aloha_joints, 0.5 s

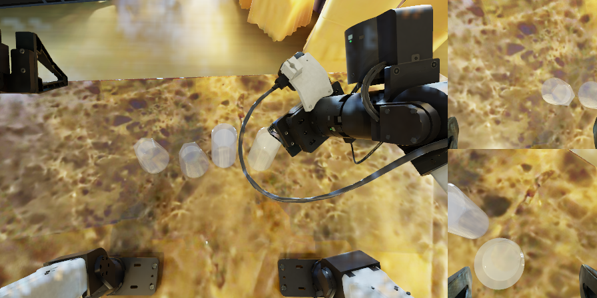R joints 12 67 60 -50 -13 -25, 283 -130 200, 48 33 -81, 64 -76 7, 80. L joints 13 78 99 -85 6 11, 275 273 310, 45 -1 -89, 0 -100 1, 98. Camera 68 -8 544, 40 0 -92, 1 -100 1
[0.219, 1.360, 1.723, -1.480, 0.107, 0.189, 1.00, 0.218, 1.165, 1.053, -0.871, -0.221, -0.442, 0.81]

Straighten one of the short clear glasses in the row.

[0.219, 1.360, 1.723, -1.480, 0.107, 0.190, 1.00, -0.043, 1.170, 1.414, -1.243, -0.143, -0.306, 0.93]
